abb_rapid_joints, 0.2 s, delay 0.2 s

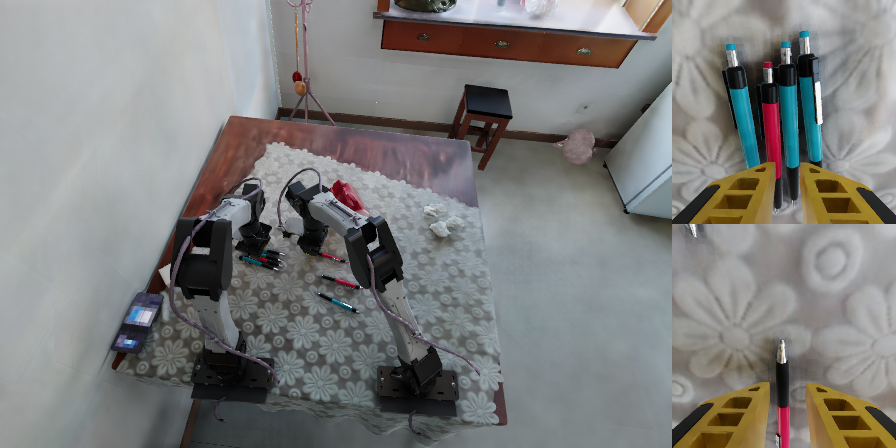R joints 38 138 116 -67 1 -36, 367 61 31, 1 1 -100, 96 -26 1, 21. L joints 0 106 67 -48 2 -72, 338 224 38, 7 -2 -100, 95 -31 7, 14. Camera -190 -15 968, 57 1 -82, 6 -100 3
T_ROB_R: MoveAbsJ [38.4,137.5,115.7,-67.4,0.5,-36.1], vmax, fine, tool0;
T_ROB_R: g_MoveTo 21.4;
T_ROB_L: MoveAbsJ [-0.4,105.8,67.2,-47.8,1.6,-72.0], vmax, fine, tool0;
T_ROB_L: g_MoveTo 13.7;

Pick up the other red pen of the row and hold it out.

T_ROB_R: MoveAbsJ [38.5,134.2,121.5,-72.4,0.5,-36.1], vmax, fine, tool0;
T_ROB_R: g_MoveTo 21.7;
T_ROB_L: MoveAbsJ [-0.4,107.1,66.1,-47.3,1.1,-72.4], vmax, fine, tool0;
T_ROB_L: g_MoveTo 12.3;
